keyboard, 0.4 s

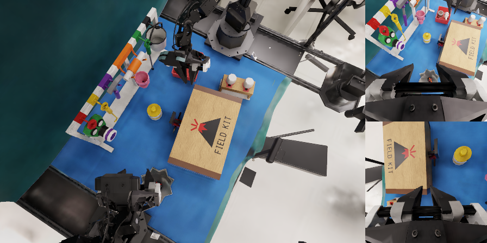R 26 724 344, 6 82 -56, -90 29 33, 18. L -128 609 12, 0 71 71, 100 -1 2, 59. Camera 891, 0 97 25, 100 0 0

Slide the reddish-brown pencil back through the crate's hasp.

R> d41 r55 w51 k3 e5 j10
